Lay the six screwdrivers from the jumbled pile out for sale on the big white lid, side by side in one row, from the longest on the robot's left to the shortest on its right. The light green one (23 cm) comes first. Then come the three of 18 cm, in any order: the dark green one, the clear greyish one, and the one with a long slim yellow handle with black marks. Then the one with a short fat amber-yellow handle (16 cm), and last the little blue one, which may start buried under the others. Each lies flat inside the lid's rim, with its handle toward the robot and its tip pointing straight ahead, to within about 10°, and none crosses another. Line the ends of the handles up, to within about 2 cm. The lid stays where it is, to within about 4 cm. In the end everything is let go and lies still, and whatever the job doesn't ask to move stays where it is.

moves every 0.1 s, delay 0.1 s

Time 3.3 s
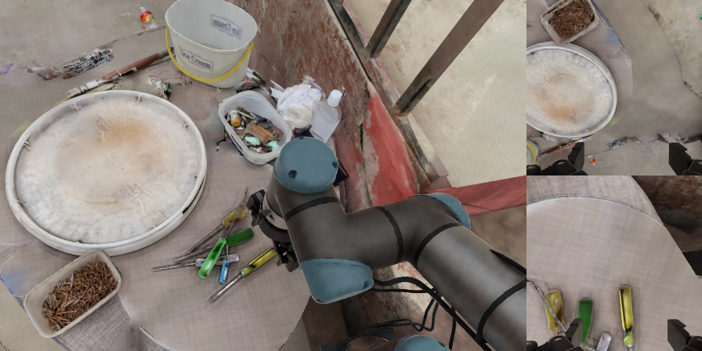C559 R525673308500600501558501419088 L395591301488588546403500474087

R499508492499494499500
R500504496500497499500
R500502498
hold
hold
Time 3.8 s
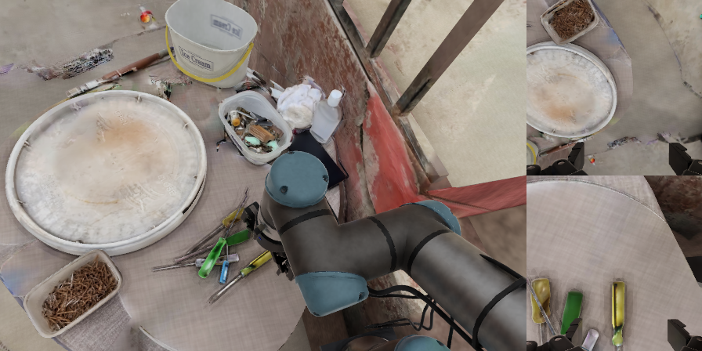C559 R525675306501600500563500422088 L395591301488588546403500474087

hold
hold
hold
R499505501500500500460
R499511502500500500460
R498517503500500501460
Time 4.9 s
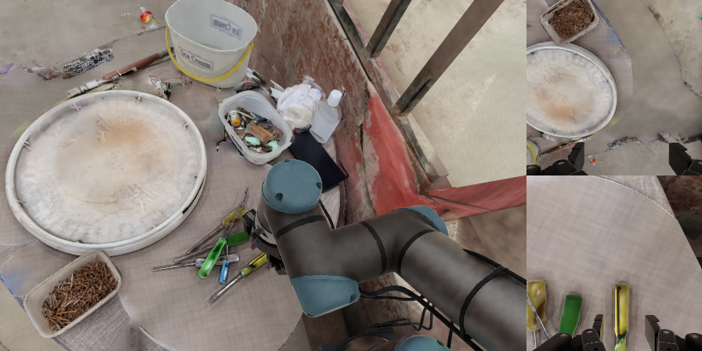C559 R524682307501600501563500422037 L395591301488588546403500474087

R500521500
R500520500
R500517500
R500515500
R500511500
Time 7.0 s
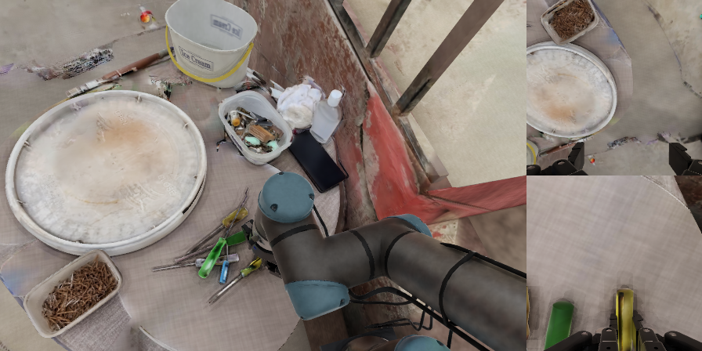C559 R524689307501600500562499422018 L395591301488588546403500474087

R500467500
R500456500501507500490
R500448500501515500490
R500458500501515500490
R500470499500512500490
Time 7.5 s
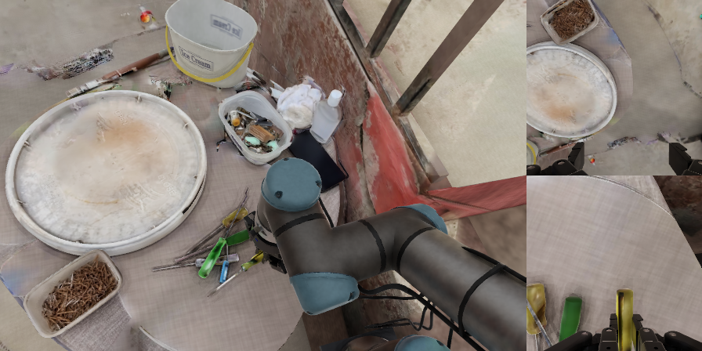C559 R524678307501600500556500417017 L395591301488588546403500474087

R500483499500507500490
R500492499500504500490
R500496499
hold
hold
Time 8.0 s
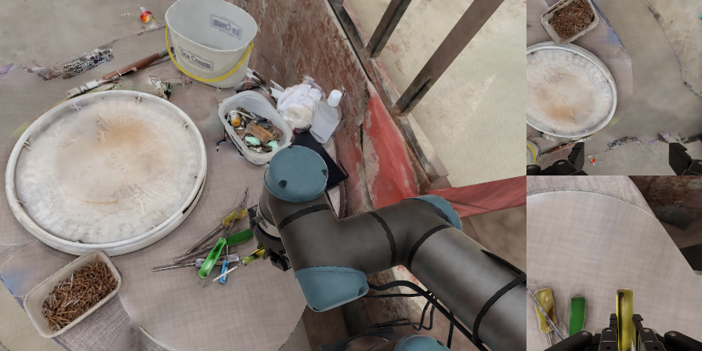C559 R524673307501600500551500414017 L395591301488588546403500474087

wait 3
R500501501
R498500503500501500490
R496498506500504500490
R493496509500508500490
R489493513500511500490
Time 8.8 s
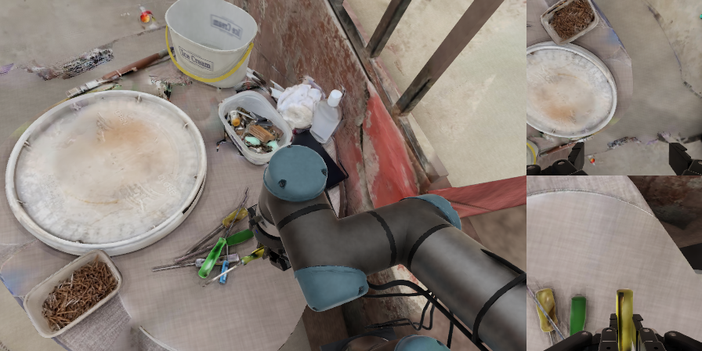C559 R523673307501600500549500413017 L395591301488588546403500474087

R485491517500515500490
R482490520500518500490
R478489523500522500490
R475489526500525500490
R471489529500527500490
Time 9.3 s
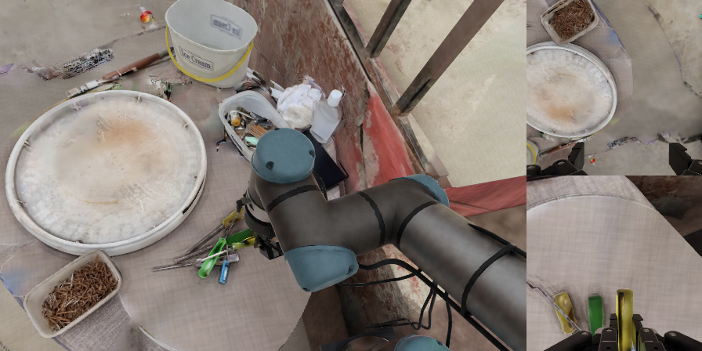C559 R518670313500600500533500406017 L395591301488588546403500474087

R467489531500529500490
R463489533500531500490
R460490534499533500490
R457492535499535500490
R454494535499537500490
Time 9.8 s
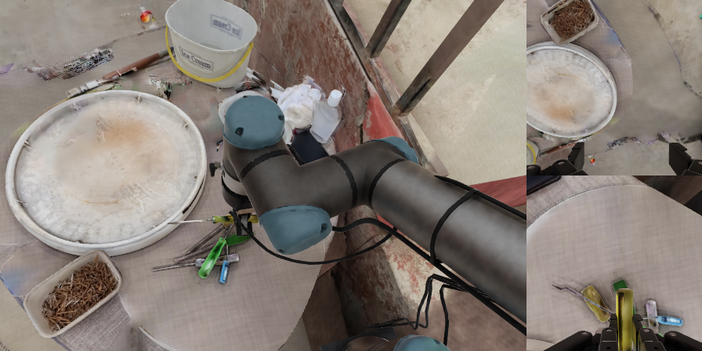C559 R507667323501600500502500400017 L395591301488588546403500474087

R450496535500538500490
R448498534500538500490
R445500533500539500490
R444502532500539500490
R443505530500539500490
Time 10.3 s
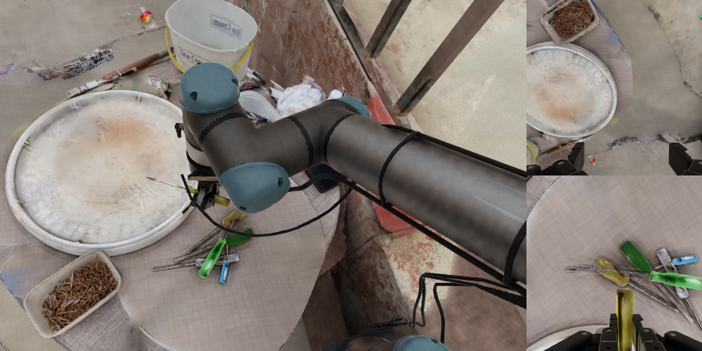C559 R492666333500600500463500407017 L395591301488588546403500474087

R442507528500538500490
R441509526499538500490
R442511523499537500490
R443513521499536500490
R444514518500535500490
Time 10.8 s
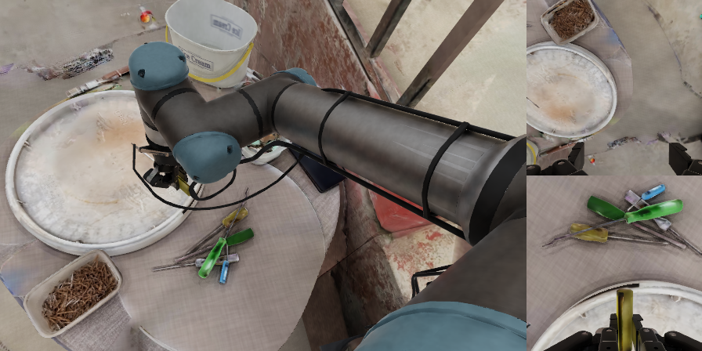C559 R474668341500600499430500429017 L395591301488588546403500474087

R446515516500533500490
R449516513500531500490
R452516511500529500490
R456516509499526500490
R461515507499523500490
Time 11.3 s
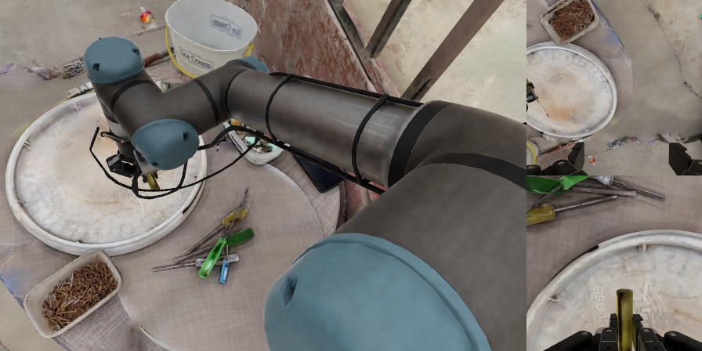C559 R459673345500600500410500455017 L395591301488588546403500474087

R466514506499520500490
R472512504500517500490
R478510503500514499490
R484507502500510499490
R490505501500506500490
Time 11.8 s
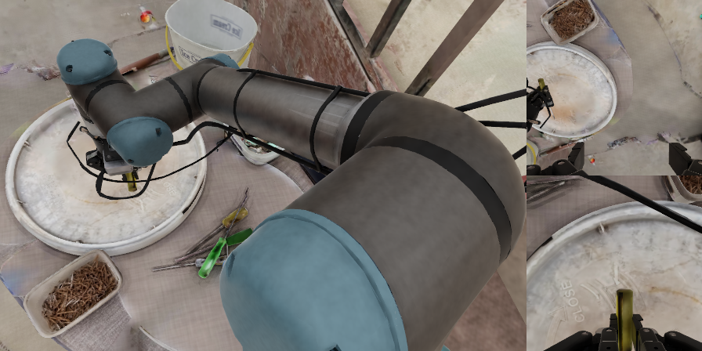C559 R450676346500600499404500473017 L395591301488588546403500474087

R494503501500504500490
R497502501
R498501501
hold
hold
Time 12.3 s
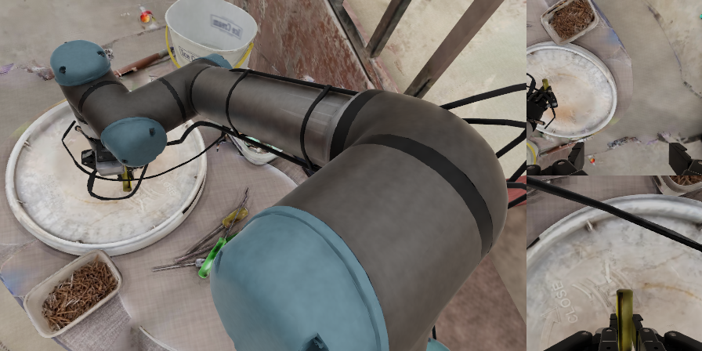C559 R448677347500600499403500476017 L395591301488588546403500474087

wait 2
R501506499
R501512499499501499490
R501514499
R502519498
R502521498
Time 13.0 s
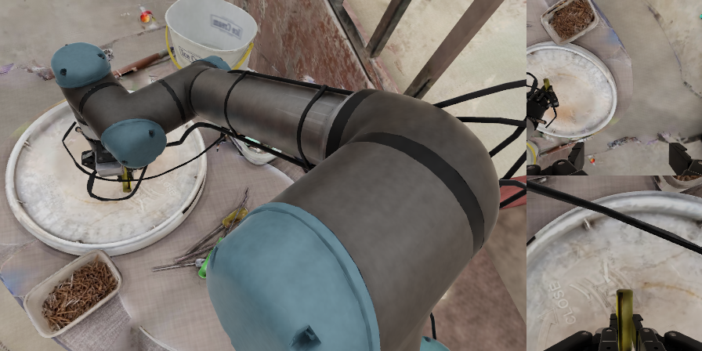C559 R448679347500600499403500477017 L395591301488588546403500474087

R502520499
R501518499
R501515499
R501512499
R501508499500500500514
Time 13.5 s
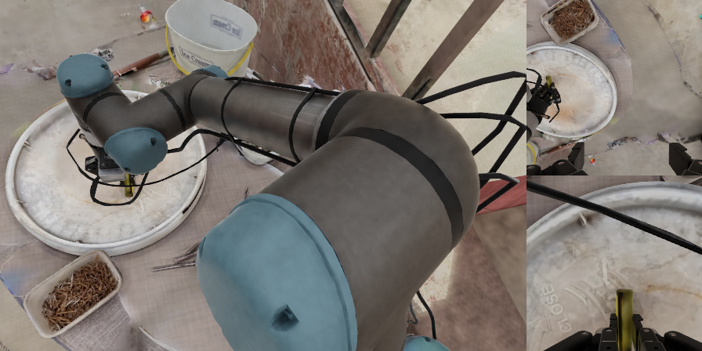C559 R448684347501600499403500477017 L395591301488588546403500474087

R501505499500500500510
R501503499500500500510
R501502499500500500510
R502502499500500500505
R502502499
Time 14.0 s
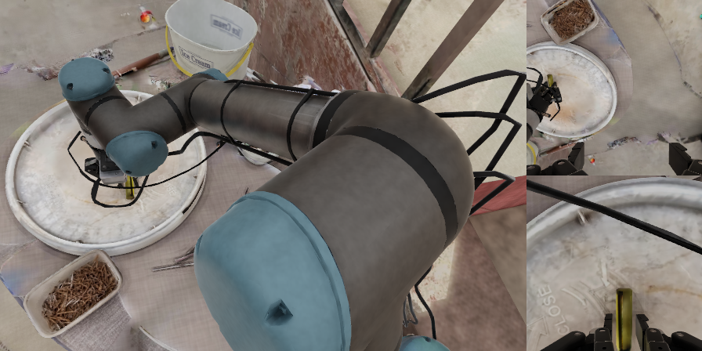C559 R448685347500600499403500477027 L395591301488588546403500474087

R501501499
hold
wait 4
R500490500
R500481500
R500470500
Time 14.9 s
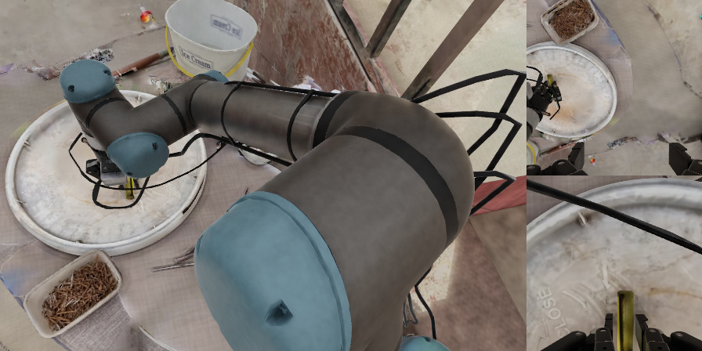C559 R449685346501600498403500477027 L395591301488588546403500474087

R499462501
R499454501500500500515
R499447501500500500515
R500457501500500500515
R500469500500500500515
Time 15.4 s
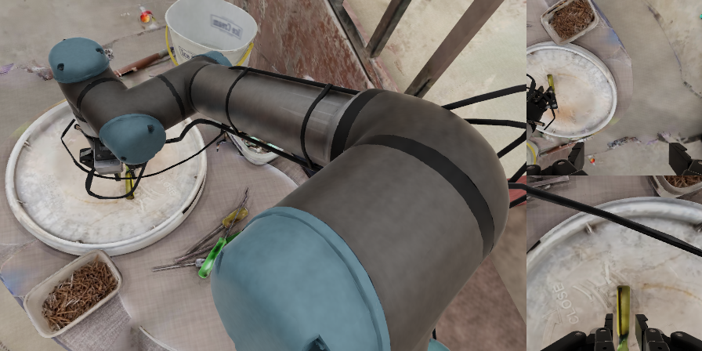C559 R449673346501600498403500477039 L395591301488588546403500474087

R500482500
R500490500
R500495501
R499497501
hold
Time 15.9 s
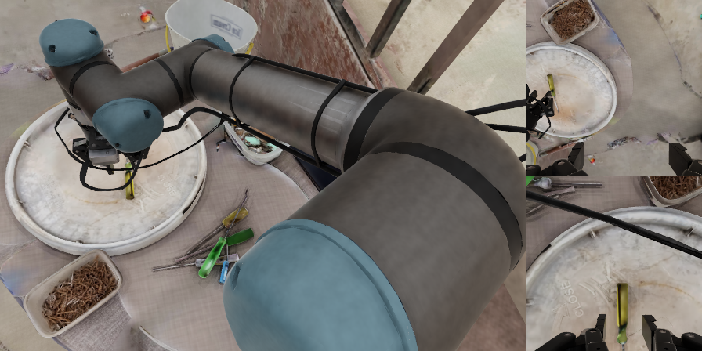C559 R449668346501600498403500477042 L395591301488588546403500474087

hold
hold
R500502500
R500502500
R500502500
R500502500
R501502499
R501502499
R501502499
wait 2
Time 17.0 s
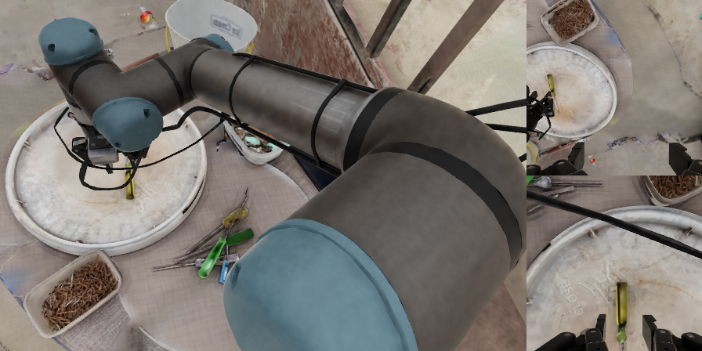C559 R448668346501600498403500477042 L395591301488588546403500474087

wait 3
R502498499
R508497494501503501500
R518495487502507503500
R529492477503512505500
R541491467503517507500
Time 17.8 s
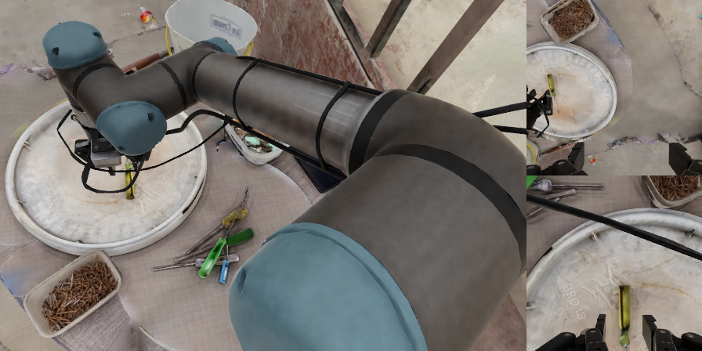C559 R451668344500600499402499480042 L395591301488588546403500474087

R551492456503521508500
R560495446504524510500
R567499437504527511500
R571504430504528512500
R572510425503529512500
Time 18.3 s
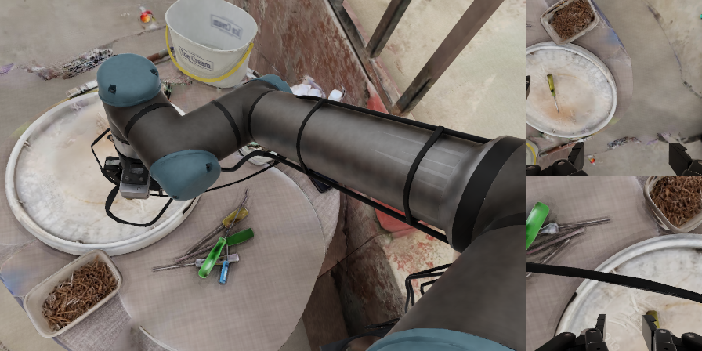C559 R468667330491599504401490504042 L395591301488588546403500474087

R571515423503529512500
R567520424503528512500
R561523428502525512500
R552524435502522511500
R542522446501518509500
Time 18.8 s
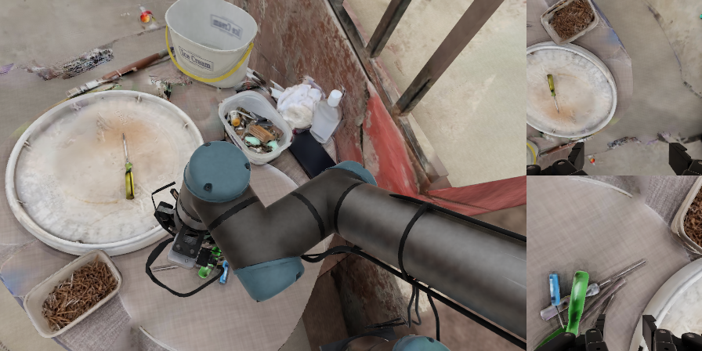C559 R489672308480597511408478531042 L395591301488588546403500474087

R531517459501513507500
R519511474501509504500
R511506485500505502500
R505503492
R502501497
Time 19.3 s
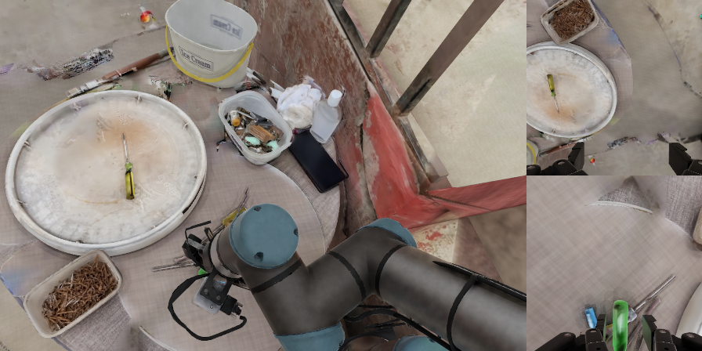C559 R497676298477596514413473541042 L395591301488588546403500474087

hold
hold
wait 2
R498505500501500501490
R497511501501500501490
R497512501501500501490
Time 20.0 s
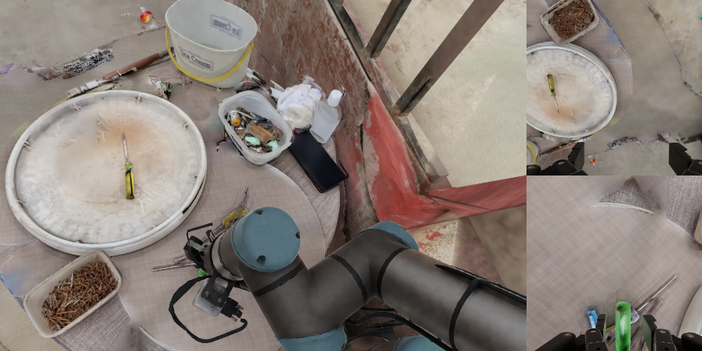C559 R497677298476596514413473542042 L395591301488588546403500474087

R496516502
R495518502
R495518502
R495519502
R495519502
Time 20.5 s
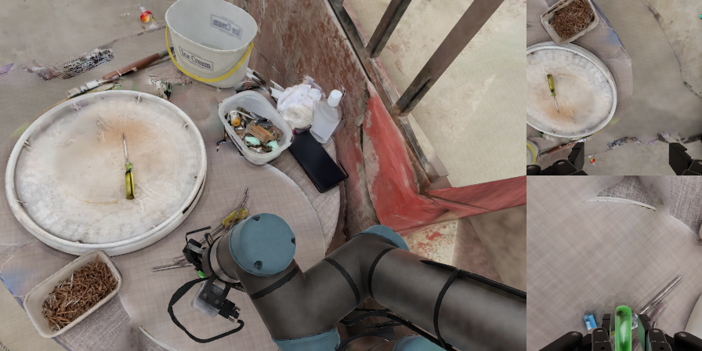C559 R495681298476596514414472542032 L395591301488588546403500474087

R496517502
R496515502
R497511502
R498508501
R499506501501500499468
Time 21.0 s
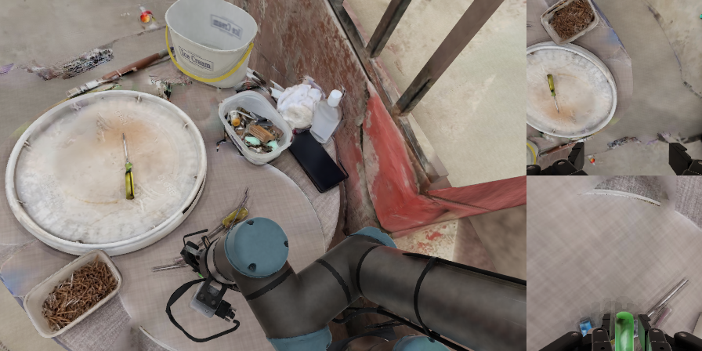C559 R494686299476596514414472542032 L395591301488588546403500474087

R500504501501500499468
R500502500500500500468
hold
R500501500500500500480
R500501500500500500480
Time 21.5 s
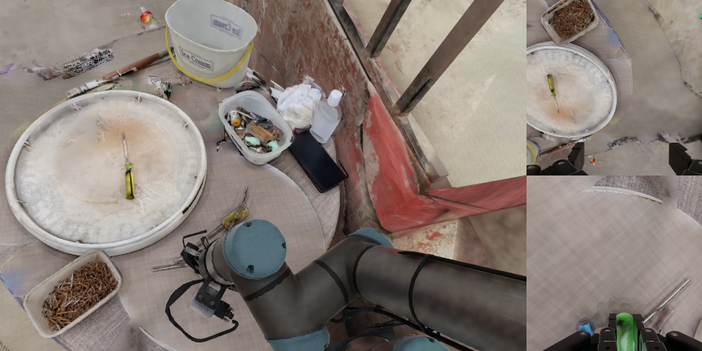C559 R494687299476596515414472542020 L395591301488588546403500474087

R500501500500500500480
hold
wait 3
R500495500
R500490500
R500478500
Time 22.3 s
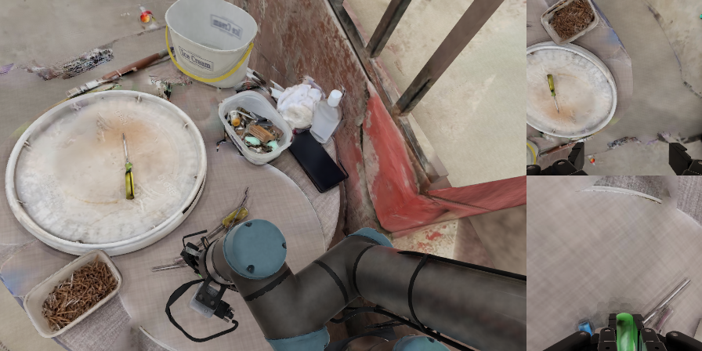C559 R494687299476596515414472542020 L395591301488588546403500474087

R499466501
R499454501
R499446501
R500456501
R500468500
